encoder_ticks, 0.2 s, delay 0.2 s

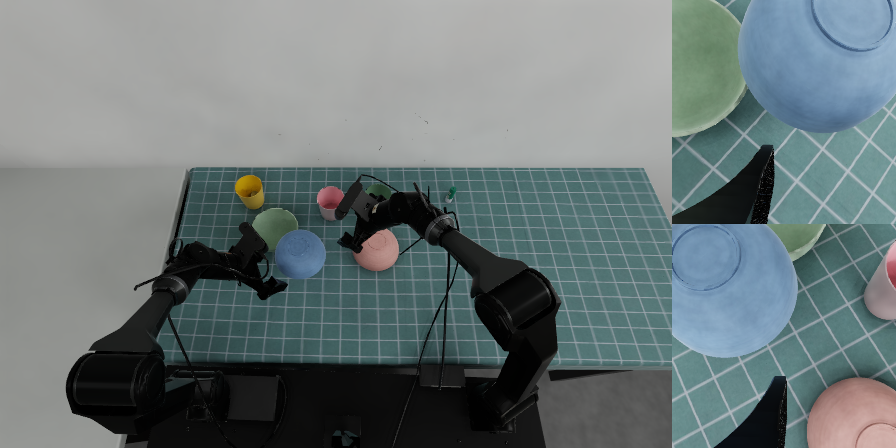R joints 31 108 -81 26 41 -48, 371 -4 157, 23 47 -85, 89 -46 -2, 95. L joints 1 78 -38 -45 46 75, 259 191 128, 22 -52 -82, -74 -64 21, 100. Camera -36 16 947, 46 2 -89, 3 -100 -1
2403,3279,1126,2343,2516,1501,95,2057,2936,1612,1534,2575,2906,100

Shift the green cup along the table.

2346,3339,1036,2248,2539,1660,100,2068,2872,1695,1472,2541,2935,100
